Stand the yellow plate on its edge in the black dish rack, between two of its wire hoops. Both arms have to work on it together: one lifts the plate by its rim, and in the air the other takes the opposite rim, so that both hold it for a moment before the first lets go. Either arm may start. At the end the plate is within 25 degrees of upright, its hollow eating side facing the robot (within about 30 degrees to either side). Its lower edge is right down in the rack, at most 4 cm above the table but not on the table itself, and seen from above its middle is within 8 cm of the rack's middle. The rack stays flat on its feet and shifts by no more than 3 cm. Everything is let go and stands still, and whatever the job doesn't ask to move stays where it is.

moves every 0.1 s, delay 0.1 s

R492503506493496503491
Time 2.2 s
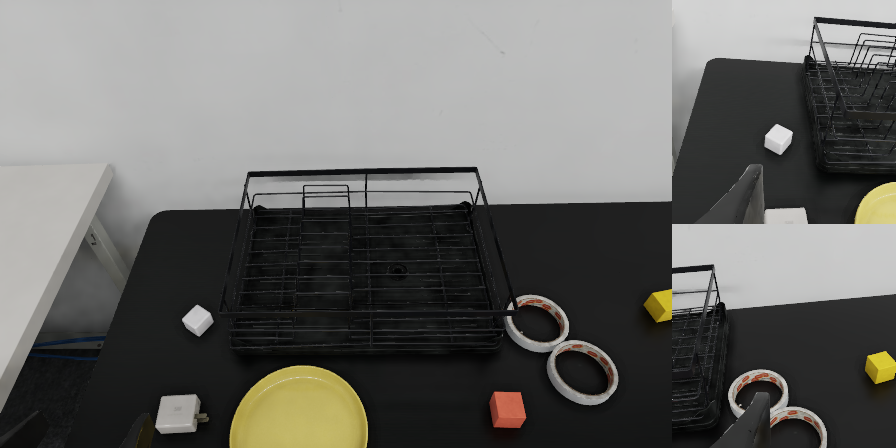C547 R588607295508531595599505490100 L440609292511533594599490492100

R484506511487492506491
R476507517484490508487
R472504520485489509491
R468507521485489509487
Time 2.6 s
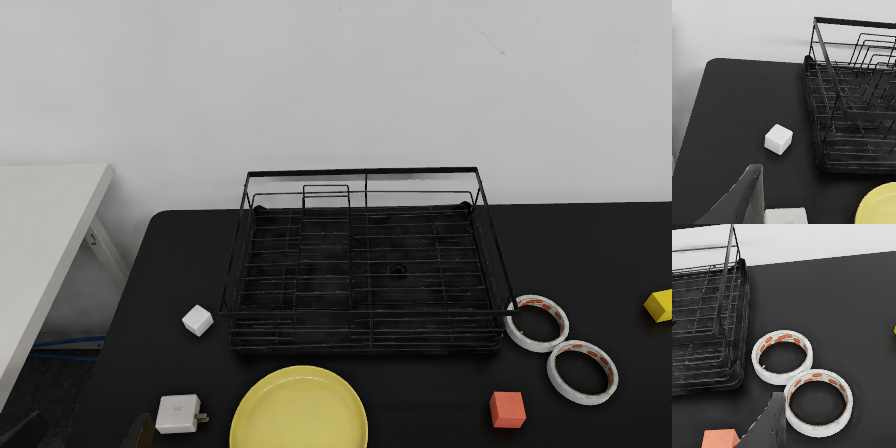C547 R583612297498548588599511496086 L440609292511533594599490492100

R466511521485490509491
R475506516490494506500
R474508514491495507490
R470511514490495507490
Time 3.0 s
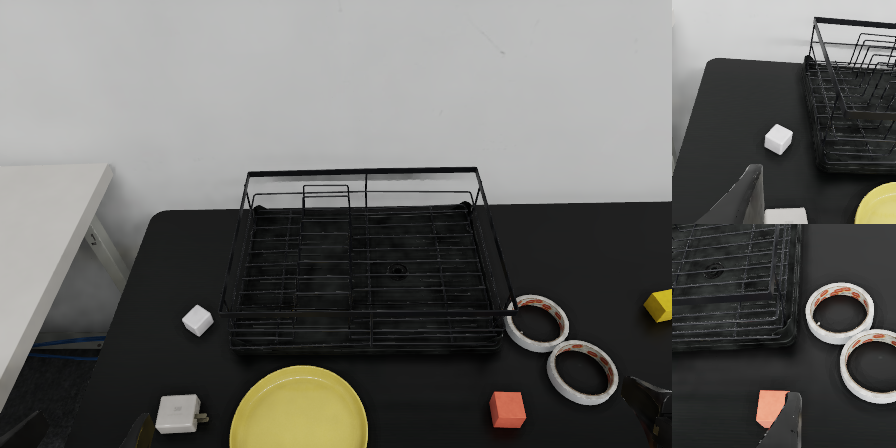C547 R573617301483563576598520505073 L440609292511533594599490492100

R471512513490495506500
R469512512490495505491
R466514511490495505491
R464516510489496505500
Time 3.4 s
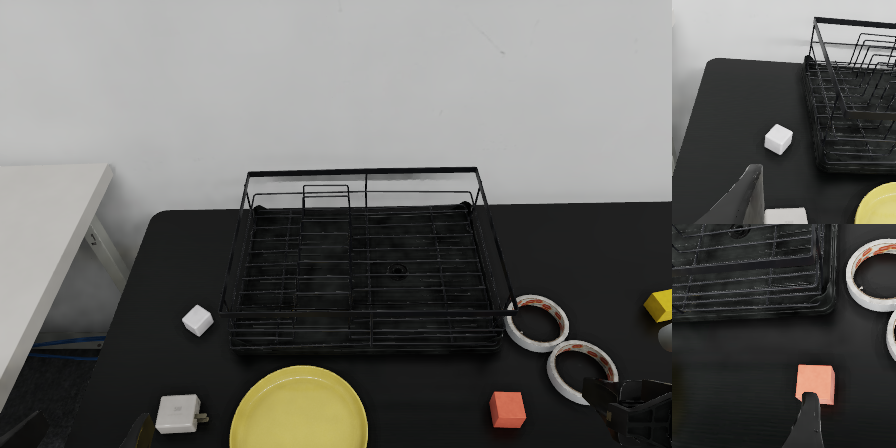C547 R565622303476571566596526507061 L440609292511533594599490492100

R462516510489497505491
R461516509488498505491
R459517509488499504500
R470512507492499503500
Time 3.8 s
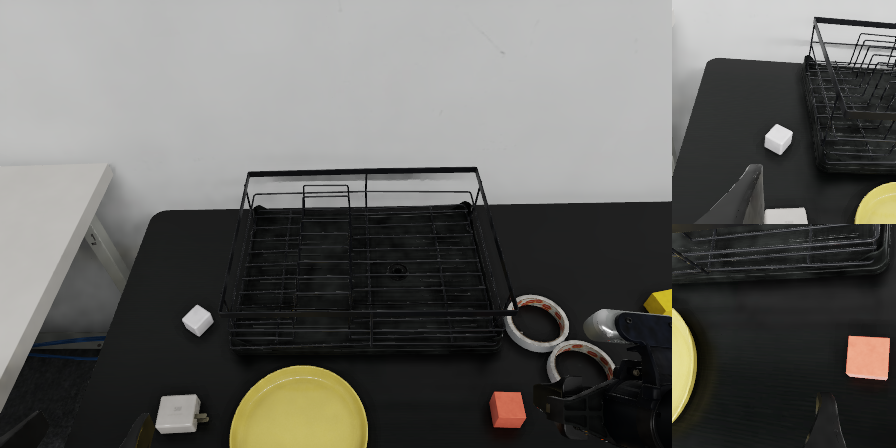C547 R552630305469581550595531508049 L440609292511533594599490492100

R470512507492500503491
R466514506491500503491
R460517506489500503500
R469513505491500503500
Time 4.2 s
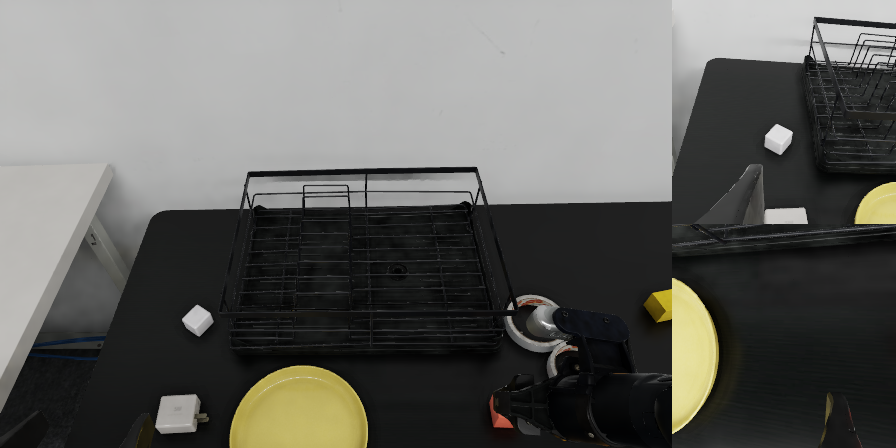C547 R544635305468585541594533505041 L440609292511533594599490492100

R469514504491499502491
R466518501489498502491
R461521500488498502495
R470515500491498501500
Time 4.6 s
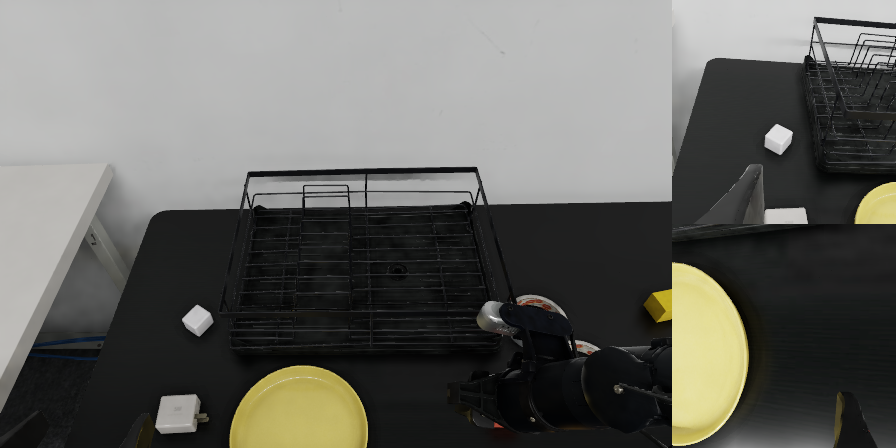C547 R531641307466589530593536500032 L440609292511533594599490492100

R470515499491499501500
R467518499489499502500
R463521498488499502500
R470516498490499502500
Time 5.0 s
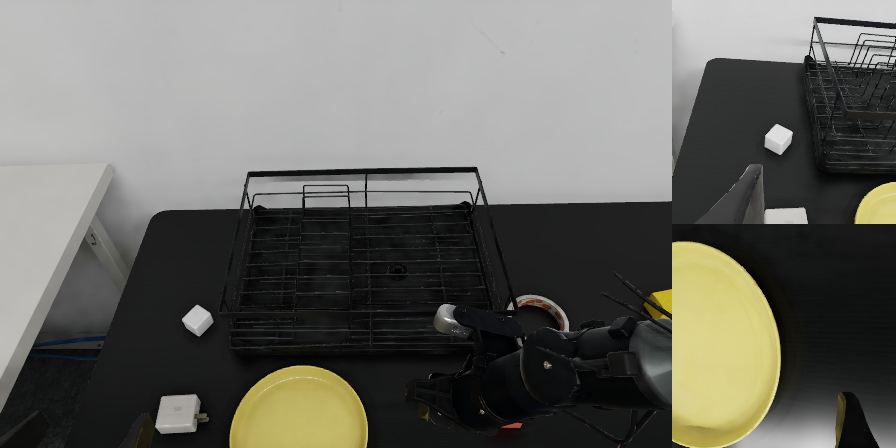C547 R521647307464591520593537496031 L440609292511533594599490492100

R474514497491499502500
R477513497492499502500
R479512497493499502500
R481510497494499501500
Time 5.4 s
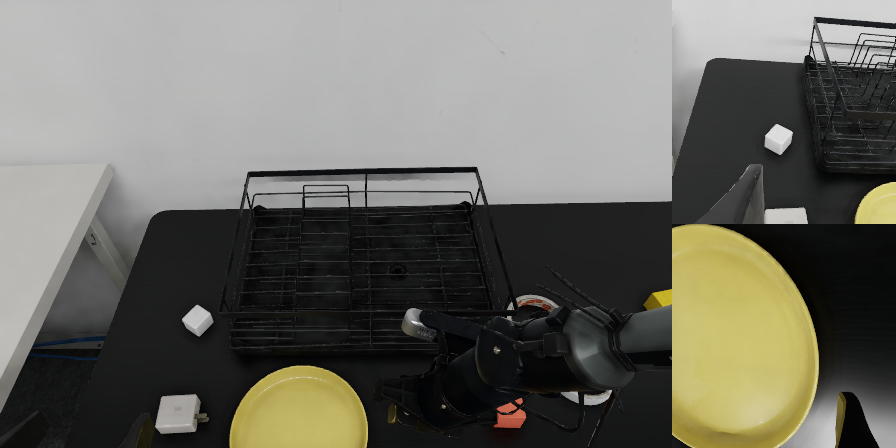C547 R513652307463592512592539492031 L440609292511533594599490492100

R484509497495499501500
R486507497496499501500
R489506498496499501500
R489506498496499501500
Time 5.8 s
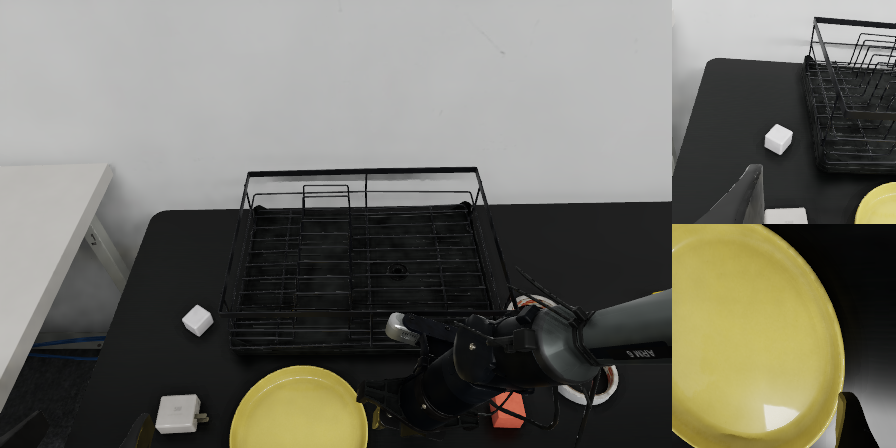C547 R509655307462592508592539491031 L440609292511533594599490492100

R489505498496499501500
R489505497497499501500
R491504497497499501500
R494503498
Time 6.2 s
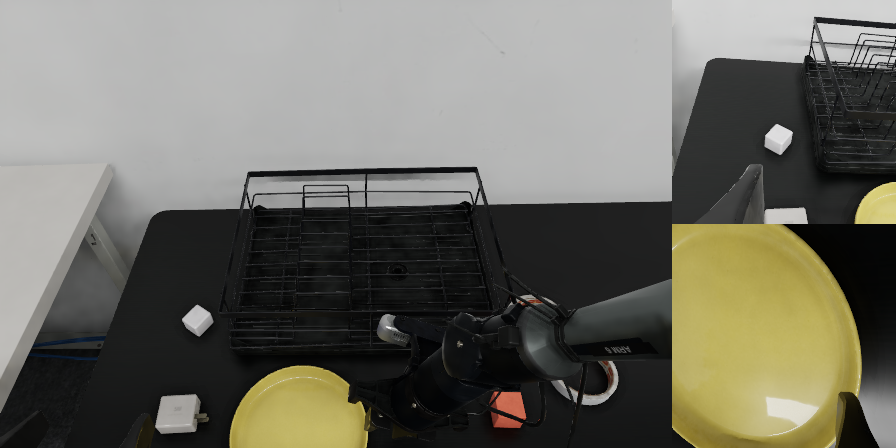C547 R507656307461592506591539490031 L440609292511533594599490492100

R496502498
R497501498
R497500499
R497501499
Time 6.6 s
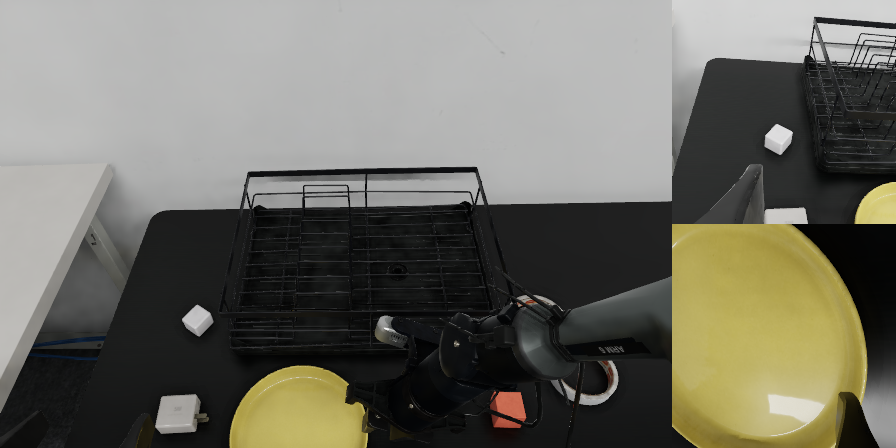C547 R506657306461592505591539489031 L440609292511533594599490492100

R498500499
hold
hold
hold
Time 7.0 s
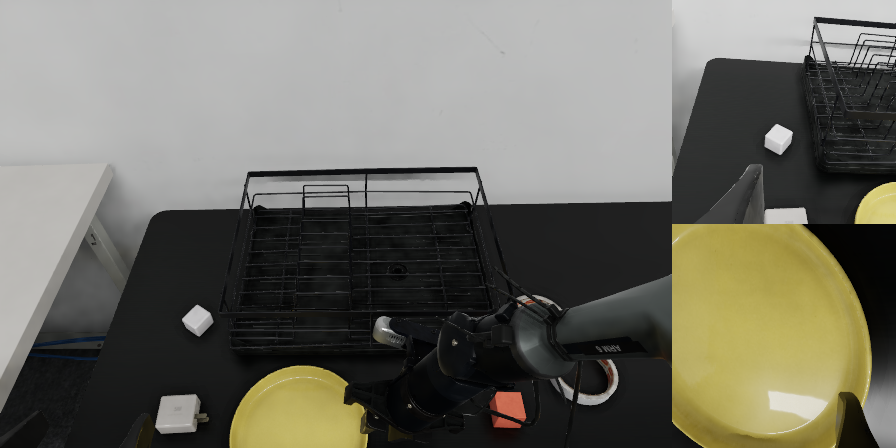C547 R506657306461592504591539490031 L440609292511533594599490492100

hold
R498502500
R496504500
R494506499
R494506499
R494505500
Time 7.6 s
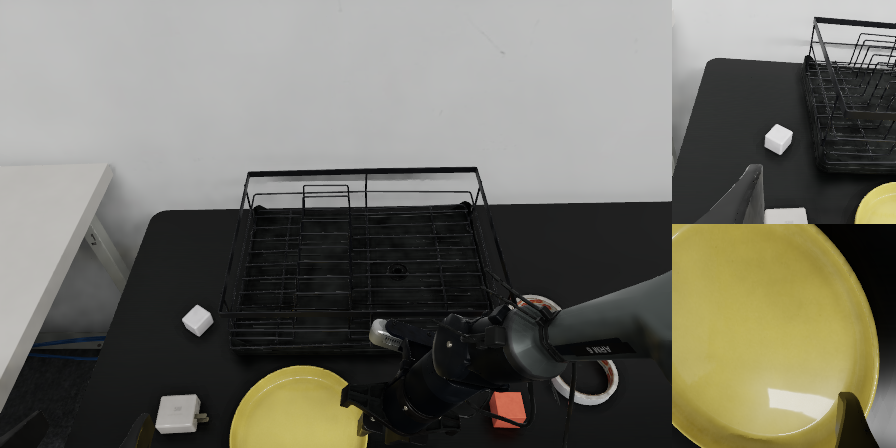C547 R504658306461592503591539490031 L440609292511533594599490492100

R494506501
R495506502
R496507503
R497507503
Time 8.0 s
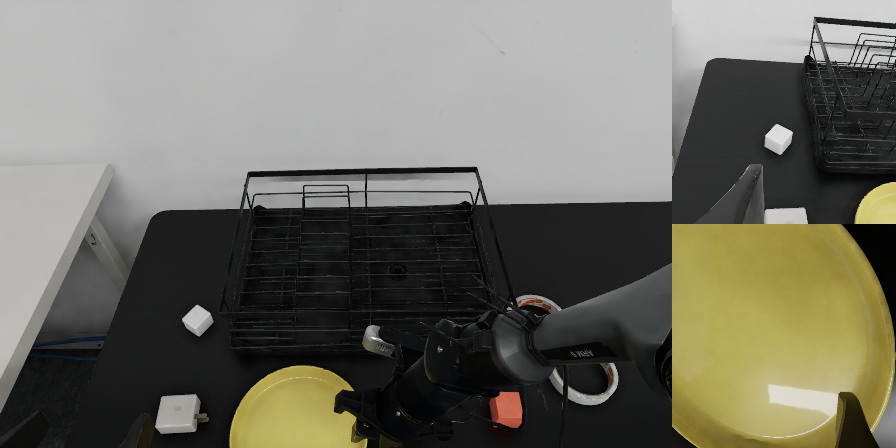C547 R503660305461592501591539490031 L440609292511533594599490492100

R498508504
R498508504
R498508505
R498507505
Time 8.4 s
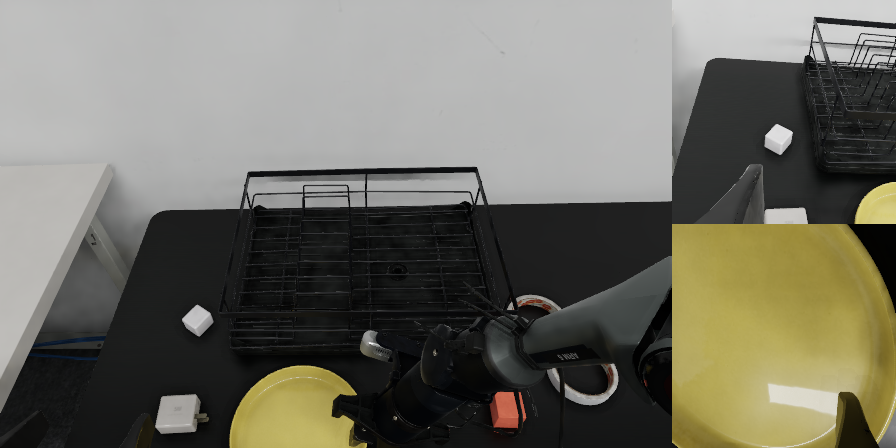C547 R502663304461592501591539490031 L440609292511533594599490492100

R498507505
R499508504
R499508504
R499506504
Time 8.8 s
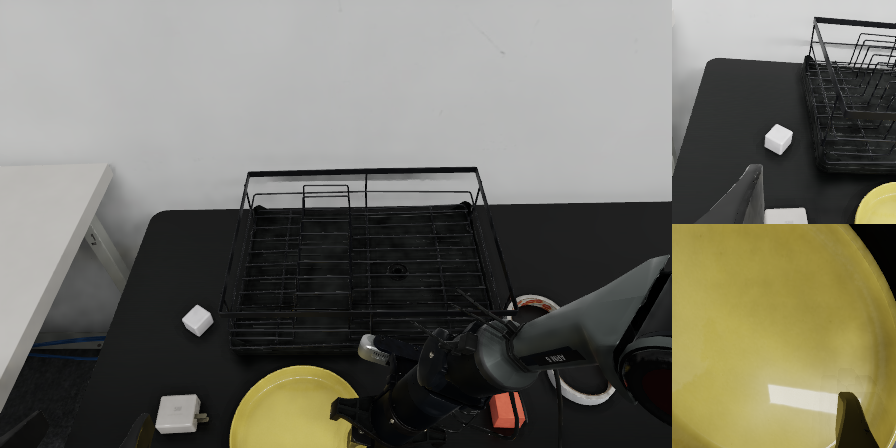C547 R501666305460592501591540490031 L440609292511533594599490492100

R500503504
R500500504
R501500504
R501500504
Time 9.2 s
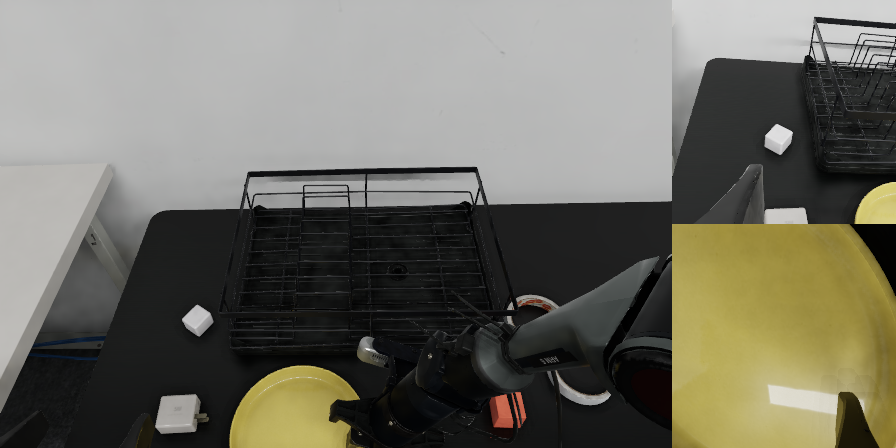C547 R501667305460592501591540490031 L440609292511533594599490492100

R501500504
R501500503
hold
hold
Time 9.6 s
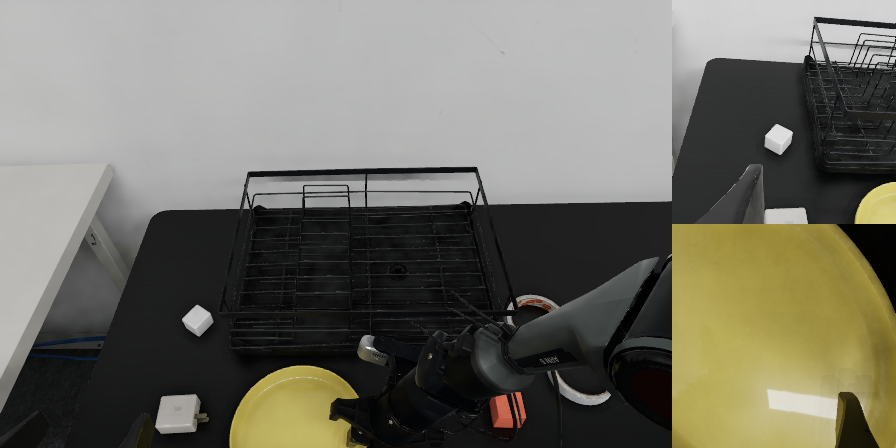C547 R501667305461592503591539490031 L440609292511533594599490492100

hold
hold
R500500500500500500469
R500500500500500500469
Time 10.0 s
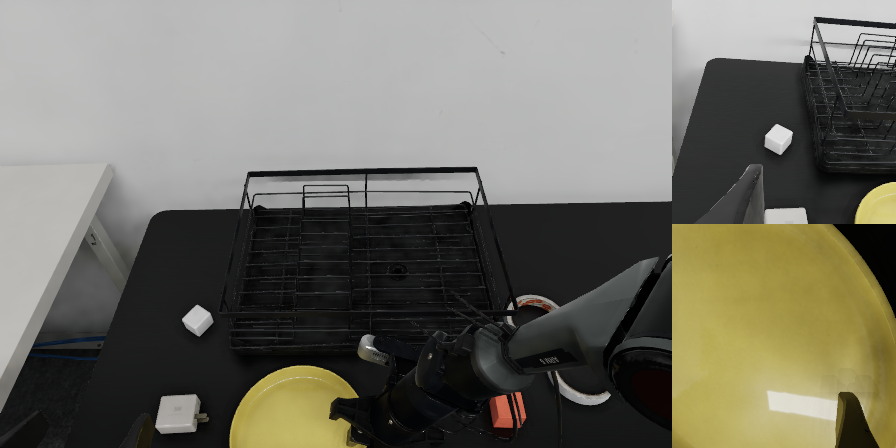C547 R501667306461592503591539490024 L440609292511533594599490492100

R500500500500500500484
hold
hold
hold
R499485497502500500498 L504495502496503502484
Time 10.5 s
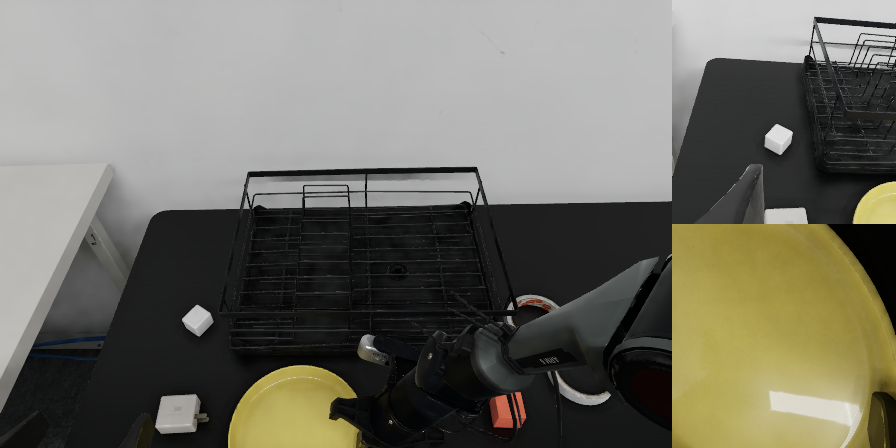C547 R501667306461592503591539490003 L440609292511533594599490492100

R497470494503500501498 L508490504492505504484
R496458492504501502498 L511484505489507506492
R496464496503501502498 L509487504492506505500
R495463497507503504498 L512489507490507505484
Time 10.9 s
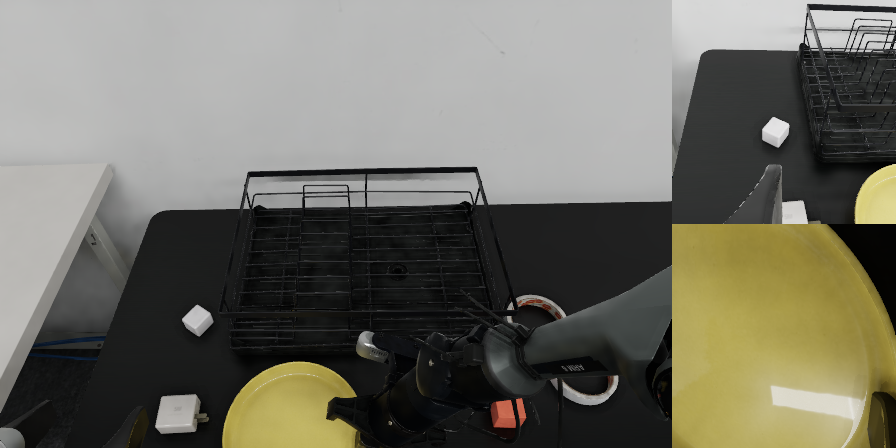C547 R500659304461592506591540491003 L442605293513541590599494489084

R494460496511504506498 L515489511488509506484
R493461497513504506498 L515488511488509506492
R494460502516507509498 L519488516487510506483
R496459506518510511498 L523489521485512507484
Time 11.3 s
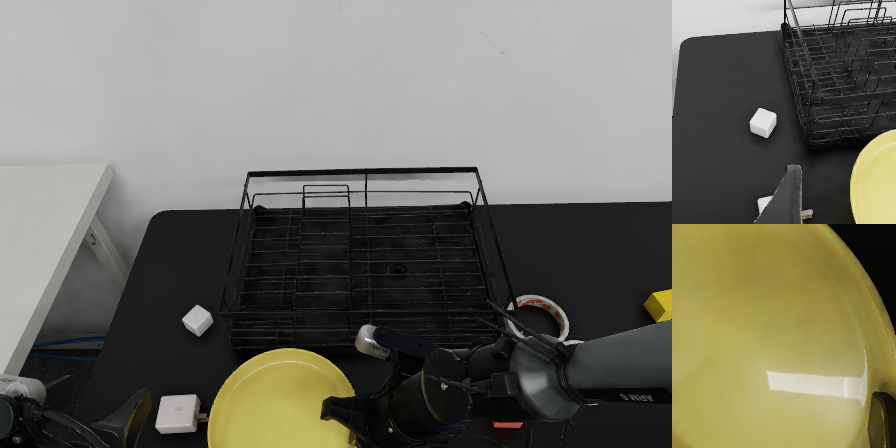C547 R499649302457589516589544492003 L446601296518552583598498480065

R503464510520513511498 L527492527483514509477
R508470515520515510498 L528495530483515509483
R514475519520516509498 L529501530484515508482
R516479519517515508498 L529504527486514507489
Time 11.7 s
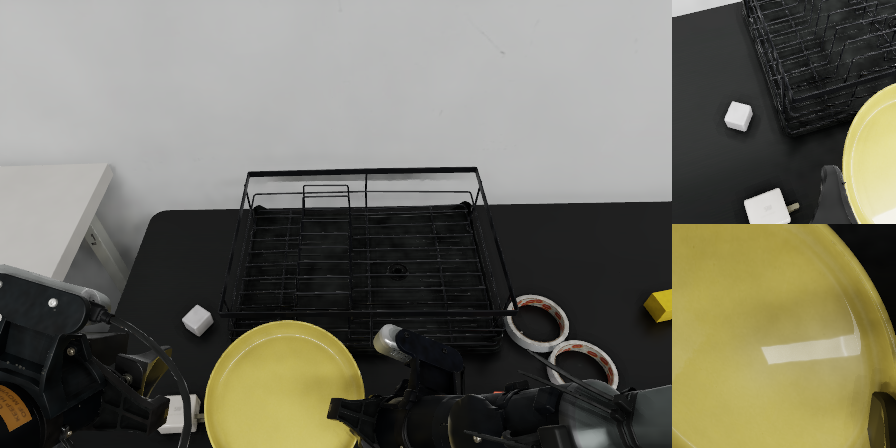C547 R500641303453580538584554491003 L454598305524568569594503465035

R513480516515513508498 L525506522488512505495
R510480513513509508498 L521507517491510503500
R507480511511507508498 L518508513492509502500
R505481510509506507498 L516507510493507502500
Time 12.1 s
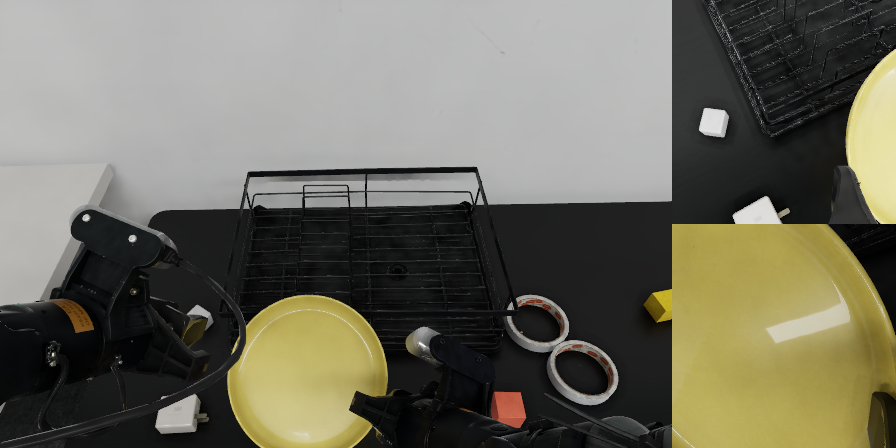C547 R506639306455571554580559489003 L461601313527578556589503454028

R503482509508505506498 L514506508495506501500
R502483508508503506498 L512504507496505501500
R502484507507504506498 L510504506496504501500
R502484507506504506498 L510504506496504501500
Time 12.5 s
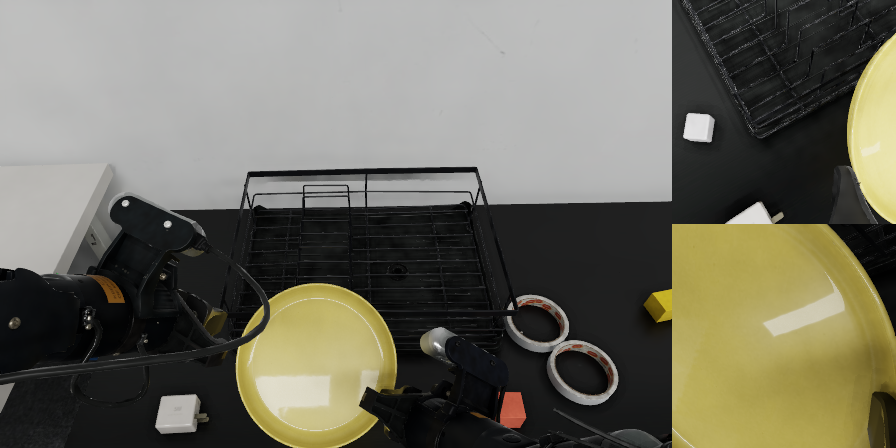C547 R508637308456567560578562489003 L464603316528581551586502448028

R501484506507503505498 L510504505496504501500
R502484507507503505498 L510505505496504500500
R501485506506503505498 L508503503497503500500
R500486506504502505498 L506502501
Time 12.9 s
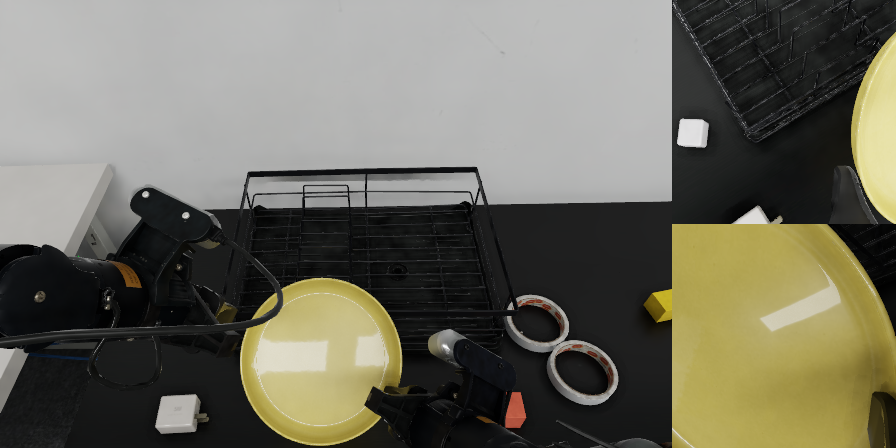C547 R509636308456564563577563490003 L466604318529583547584502445028

R499487505503502504498 L504501500
R498488505503501504498 L504501500
R498489505503501504498 L504501500
R498489505503501504498 L503501500
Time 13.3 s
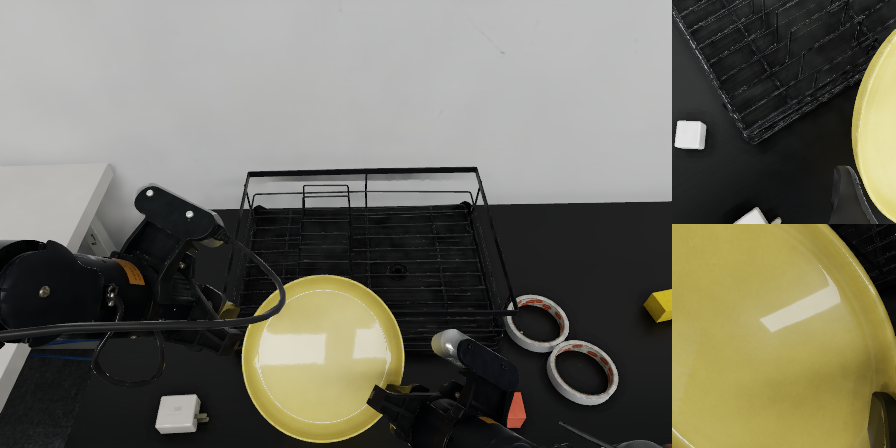C547 R509635308456563564576564489003 L466604318529583547583502445028

R498490504503501503498 L503501500
R499493503502500502498
R500496502
hold
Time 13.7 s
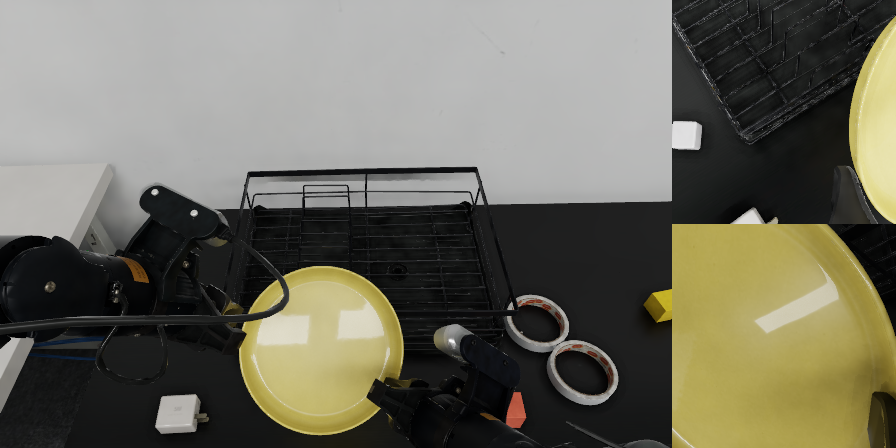C547 R508633309454560565574566490003 L467604318530584546583501444028

hold
hold
hold
hold
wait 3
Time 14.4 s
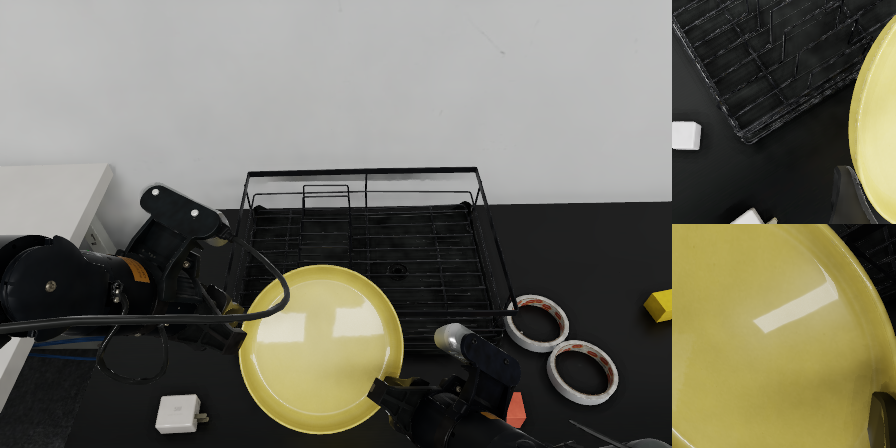C547 R508632309454560565574567491003 L467604318530584545583501444028

L503509507
L506516513500499499500
L507518516
L506516514
L505515510
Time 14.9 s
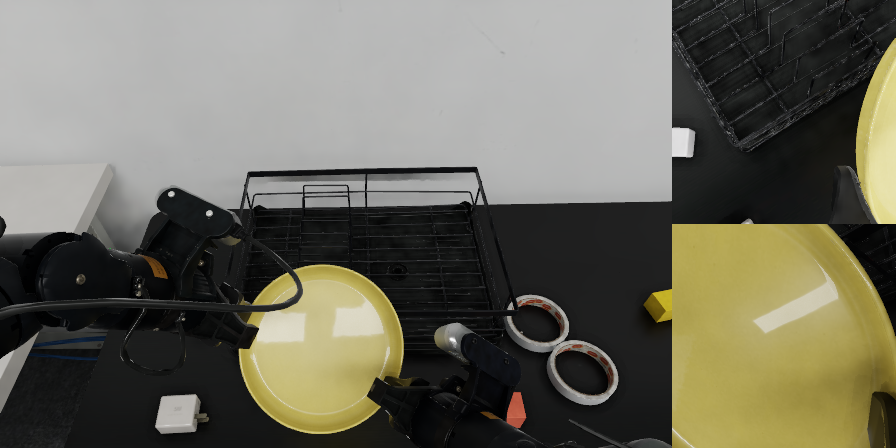C547 R509632309454560565574567491003 L469608321530584545583499445028

L504514507
L502511505
L501509504
L501509504
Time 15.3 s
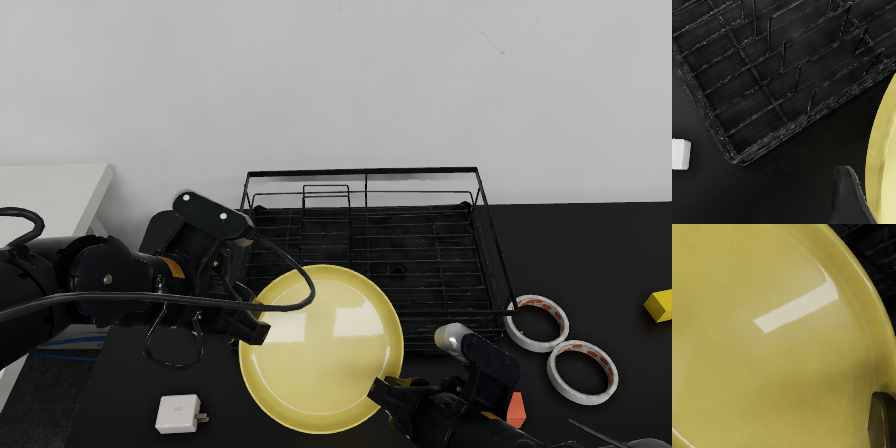C547 R509632309454560565574567491003 L471612324530584545583499445028

L501510504
L501510503
L501509503
L500507501
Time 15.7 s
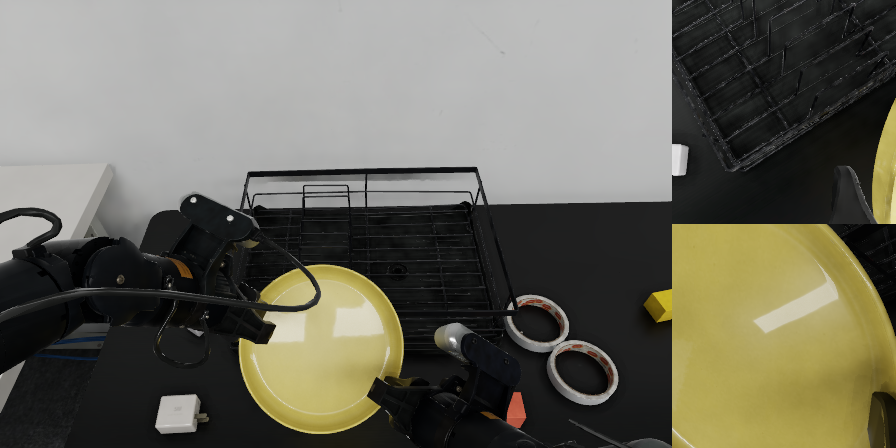C547 R509632309454560565574567491003 L472614325531584545583499445028

L500505500
L499504499500500500472
L499503499500500500472
L498503500500500500487
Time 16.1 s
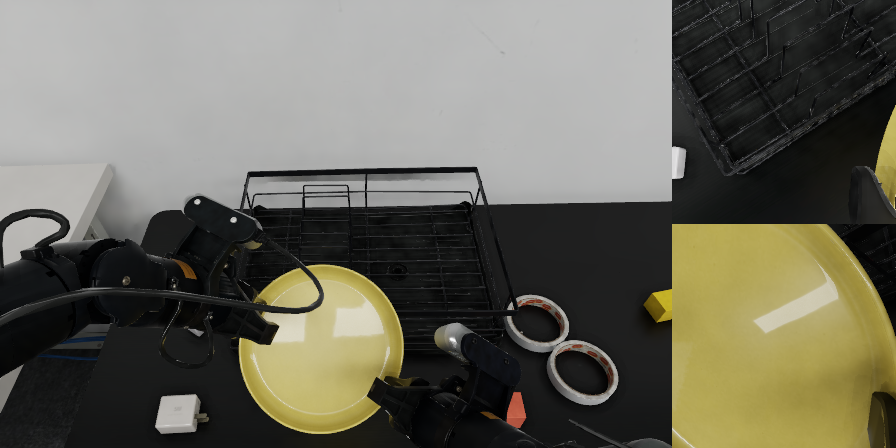C547 R509632309454560565574567491003 L472615326531584545583499444008

L497503500
L498502500
L498502500
L498501500
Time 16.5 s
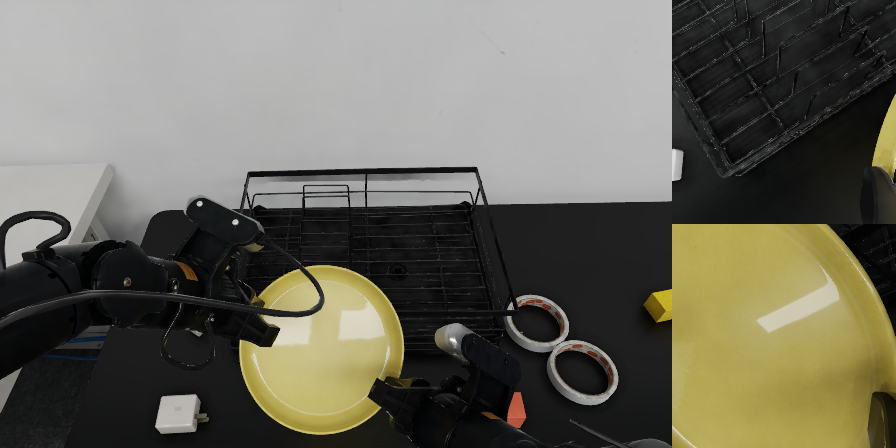C547 R509632309454560565574566491003 L473615325531584545583499444003

L498501500
L498501500
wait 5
R499500500501501500526
R499500500501501500526
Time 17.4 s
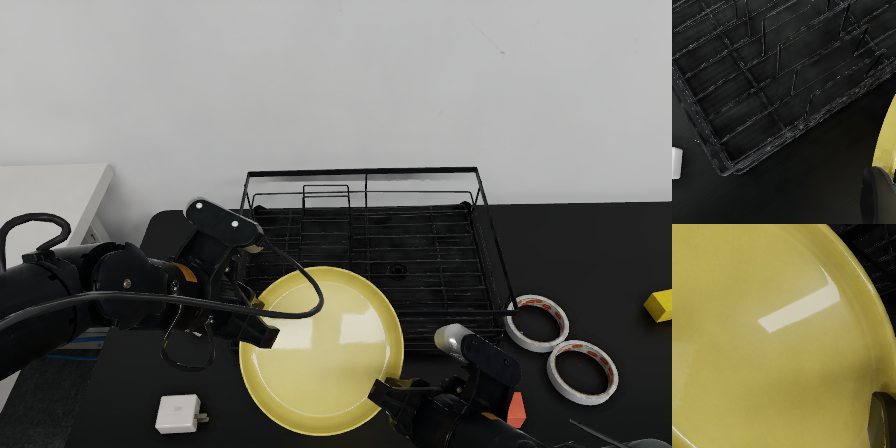C547 R509632309454560565574567491007 L472616325531584544583499444003

R500501500500500500517 L501498501
R501505497 L504495503
R500505496498499498500 L504494503
R500505495499498498500 L503494503
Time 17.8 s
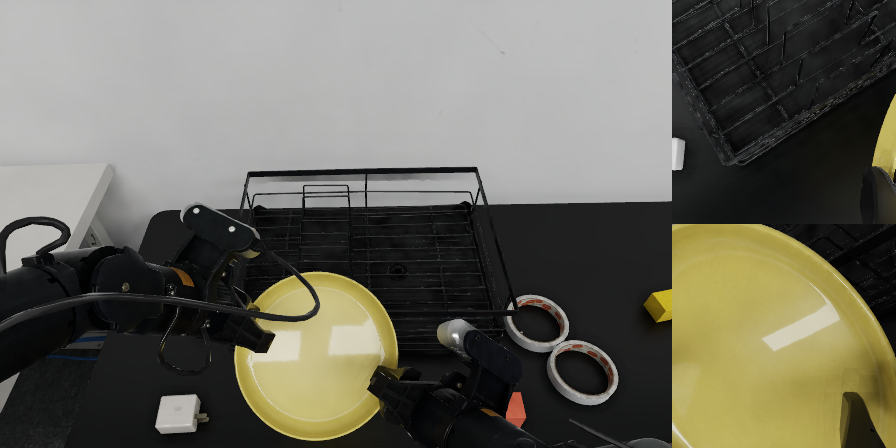C547 R508631311454558567572569490028 L471617324530585544583499444003

R501505496499498498500 L503495503
R508496487 L502496502
R515487477 L502497501
R516486478 L502498500
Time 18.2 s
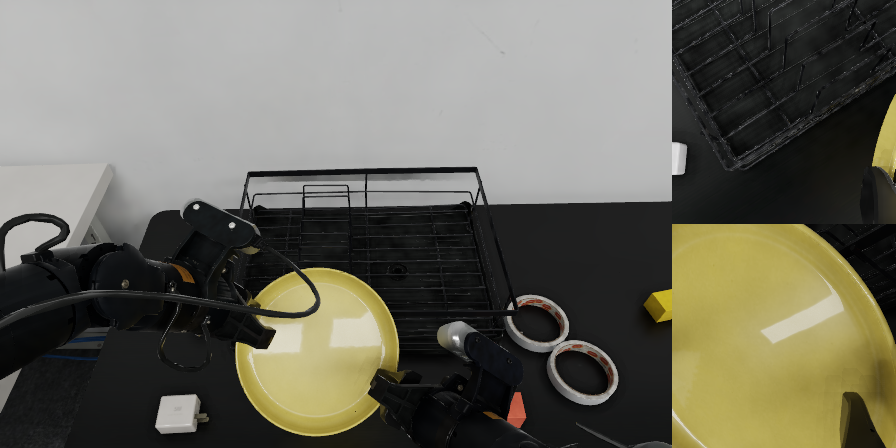C547 R509630308453558567573568492028 L471616325530584545583500444003

R524482492506499495500 L503486515508502501497
R530478504513498492500 L505474531515504502497
R529479513516496491500 L505466539520505503497
R525481519518497491500 L505465539521505504497
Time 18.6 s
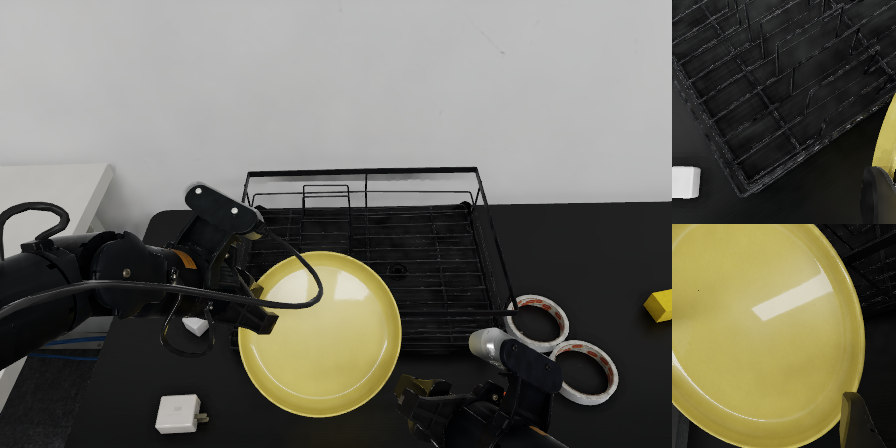C547 R515623305454556569576565498028 L473611331531580551582505442003

R519485521516498492500 L503472531517505504497
R517485520516497492500 L503472529517505504497
R517485520516496492500 L504470530517505505497
R516486517515496493500 L503471528516503504497
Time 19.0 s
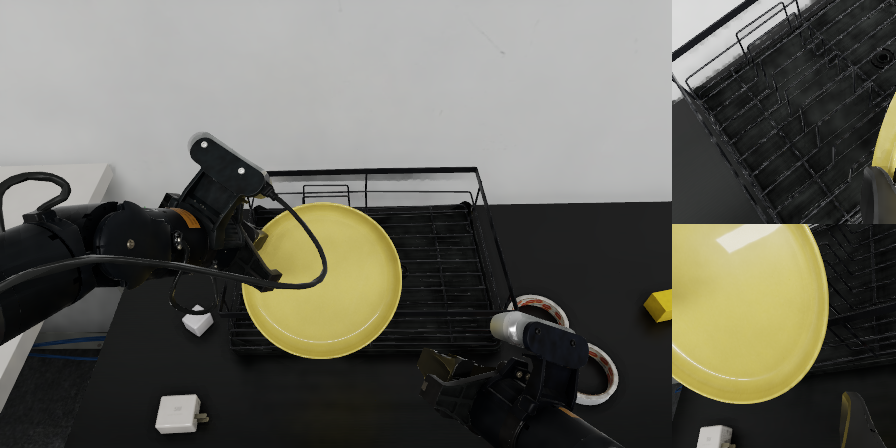C547 R521619310455549575580559510028 L474603340531571563578519440003

R517484517517496491500 L503470531518503505497
R518482518519495490500 L503471533520505508497
R514486513515497492500 L503480525515504507497
R514485511516496492500 L503487526515505509497
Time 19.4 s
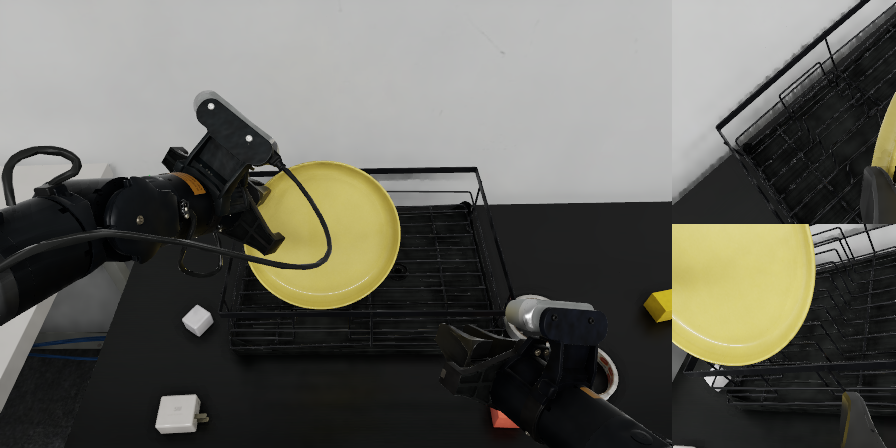C547 R526614316455539580585547525028 L475593351531560574573535441003

R516483511517495491500 L503493529516506512497
R518481511520494489500 L505498532519507515497
R516481509520493488500 L506499532519508516497
R511486505515495492500 L505497523515506511497
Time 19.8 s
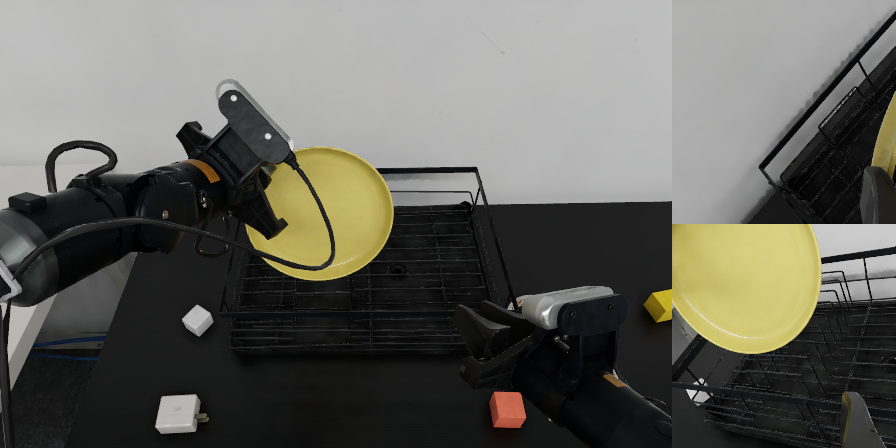C547 R531610320453530583587532537028 L476593360529552581563553443003

R509487502514495493500 L505496520513506510497
R509488501513495493500 L506496518513505510497
R510488501513495493500 L506496518513505509497
R507490500510497495500 L504495513510504507497
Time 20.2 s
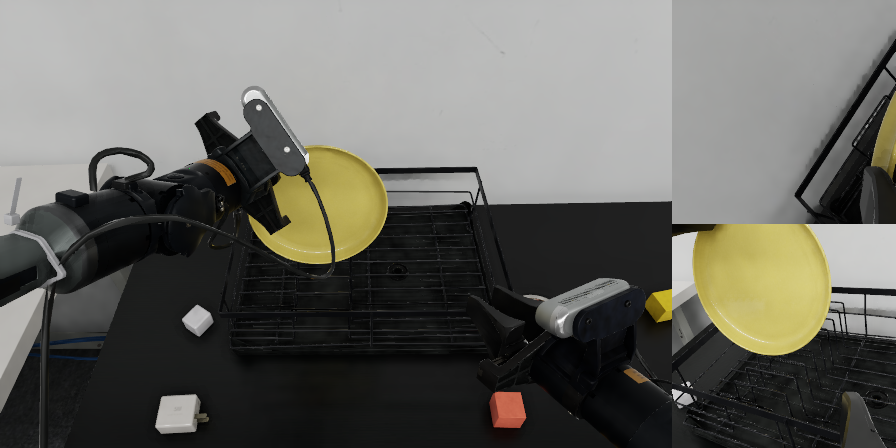C547 R533607321450522584587519546028 L478595366528546584551567446003

R506492499508497496500 L504495511509503505497
R506492499508497496500 L504494510509503505497
R506492498508497496500 L504494511509503505497
R505492498508497496500 L505495510509503505497
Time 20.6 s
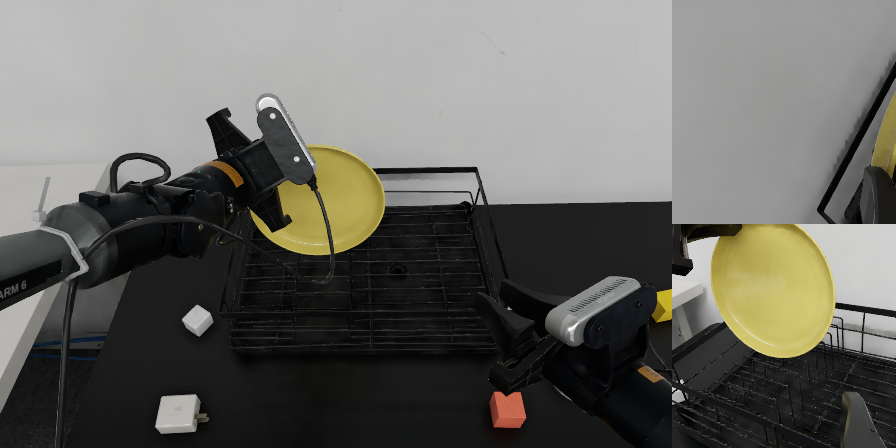C547 R535605321448518583585510551028 L479596369529542586544574449003

R505493498508497496500 L505495510509503505497
R505493498507498497500 L505494509509504506497
R504494498505499498500 L504493507507503504497
R503496499504499500500 L503492504505502502497
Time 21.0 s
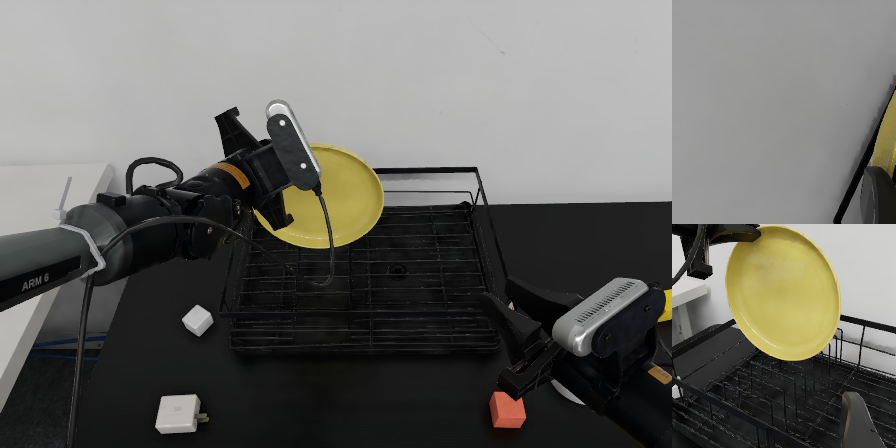C547 R536604321446516583584503554028 L480597371529539587540578452003

R503497499 L501492503504501501497
R503497499 L501492502504501500497
R502500500 L501492502504500500497
L501492502504500500497
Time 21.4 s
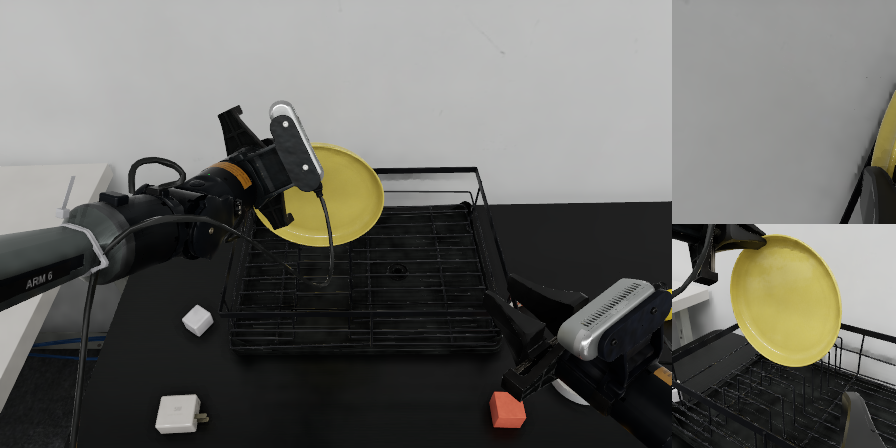C547 R536602320445513582583501555028 L480597372530538588537580453003

L501494502
L501496501
R501502500 L500498500
hold
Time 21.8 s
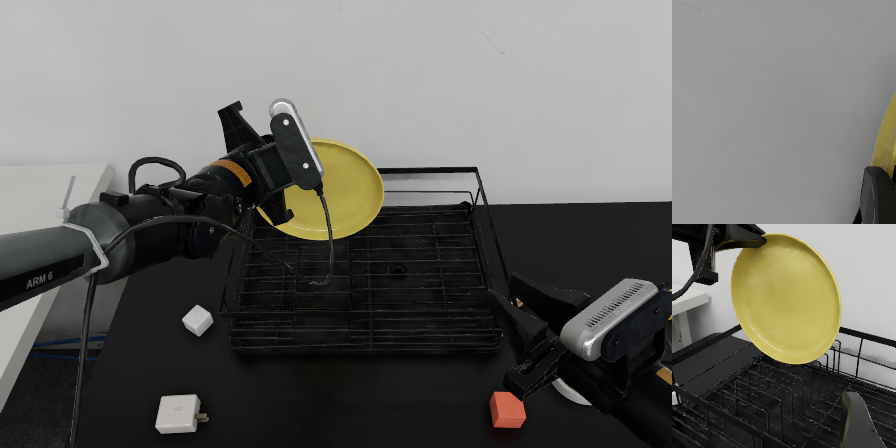C547 R536602320445512583583501555028 L480596373530535589536582455003

hold
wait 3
L501503500
L503505501500498500497
L503508501
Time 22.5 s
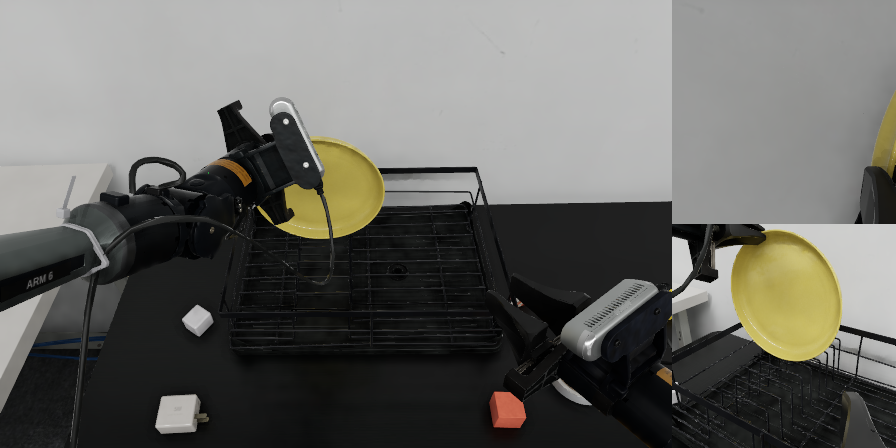C547 R537602320445512583583501555028 L481595373530535589537582456003

L503511501500498500497
L501512500
L500512499
L499514498
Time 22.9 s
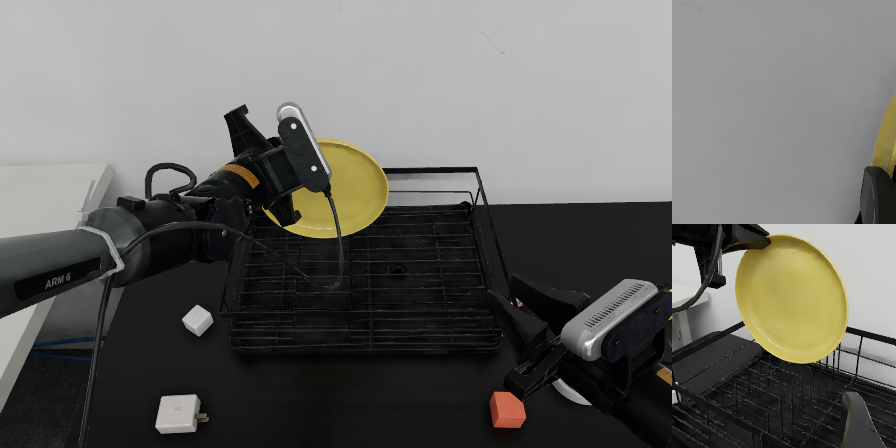C547 R537602320445512583583501555028 L482597373528533590538582458003

L499515498
L499514496
L499513494
L500512494
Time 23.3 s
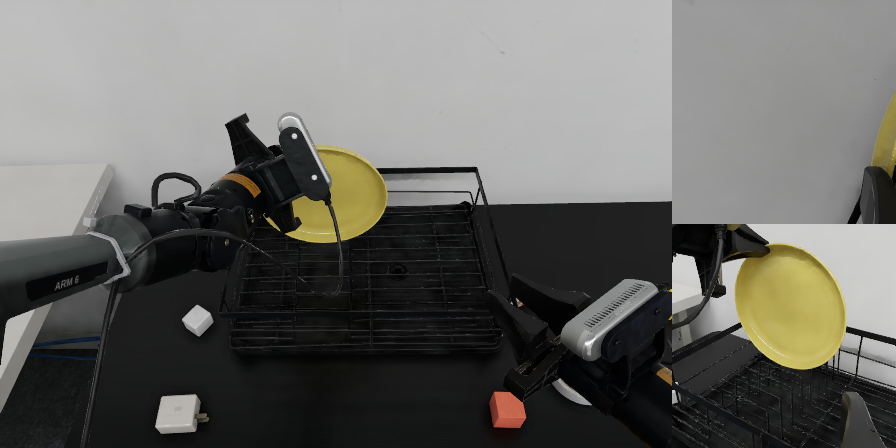C547 R537602320445512583583501555028 L481600373528533590538582458003

L500513495
L500513497
L500515498
L501515498
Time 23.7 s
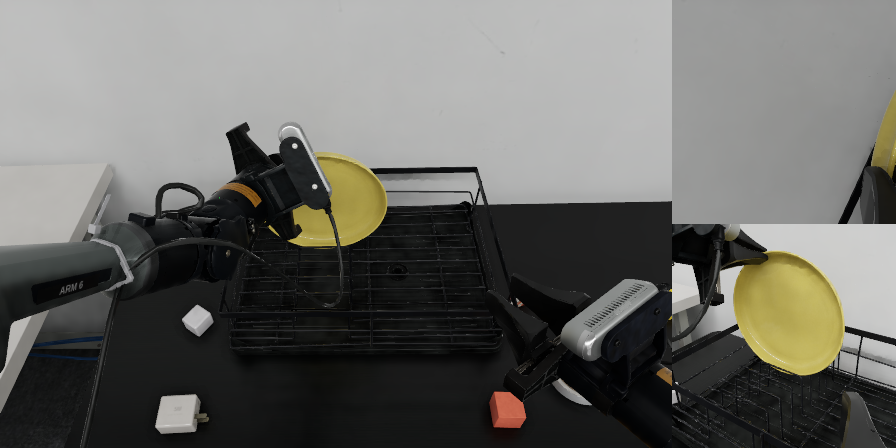C547 R537602320445512583583501555028 L481602372527533590539582458003

L501515497
L500515497
L500515497
L500515497
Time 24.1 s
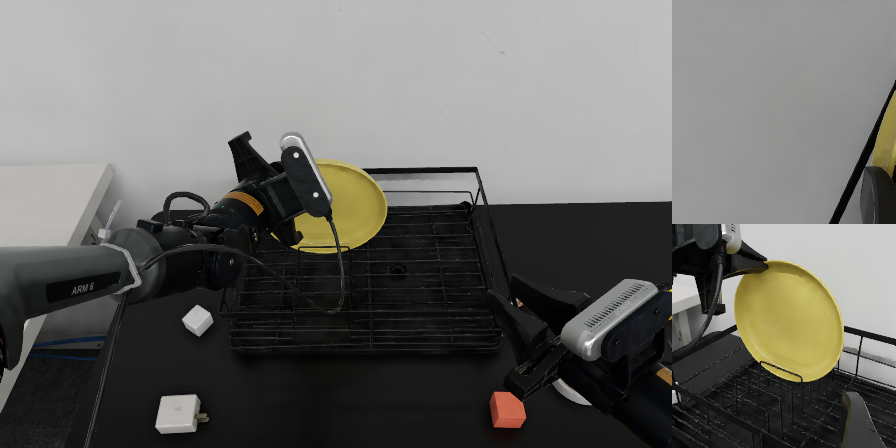C547 R537602320445512583583501555028 L481605372527533590539582458003

L500515498
L501514498
L500514498
L500515497
